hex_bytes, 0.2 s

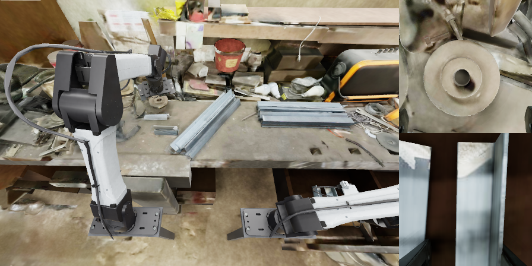R 567 729 137, 5 94 33, 100 -2 -9, 51. L -190 487 561, -17 88 45, 94 1 34, 97. Camera 561, 0 81 58, 100 0 0

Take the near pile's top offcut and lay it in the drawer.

7FF80680480080080077280080080080080080001F
